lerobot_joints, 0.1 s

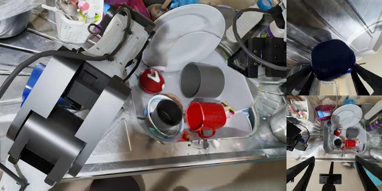R joints -12 77 99 -83 -7 -11, 279 -270 305, 48 2 -88, 2 -100 -1, 98. L joints -37 127 107 -81 -23 78, 347 51 70, 9 43 -90, -89 43 11, 78. Camera 2 203 695, 42 -45 -79, -21 -89 40
{"right_j1.pos": -12.0, "right_j2.pos": 77.3, "right_j3.pos": 98.6, "right_j4.pos": -83.4, "right_j5.pos": -6.8, "right_j6.pos": -11.4, "right_grip.pos": 100, "left_j1.pos": -37.2, "left_j2.pos": 127.3, "left_j3.pos": 106.6, "left_j4.pos": -80.7, "left_j5.pos": -23.3, "left_j6.pos": 77.7, "left_grip.pos": 80}

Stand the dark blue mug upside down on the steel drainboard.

{"right_j1.pos": -12.0, "right_j2.pos": 77.3, "right_j3.pos": 98.6, "right_j4.pos": -83.4, "right_j5.pos": -6.8, "right_j6.pos": -11.4, "right_grip.pos": 100, "left_j1.pos": -32.3, "left_j2.pos": 114.4, "left_j3.pos": 97.8, "left_j4.pos": -67.8, "left_j5.pos": -18.5, "left_j6.pos": 65.0, "left_grip.pos": 38}
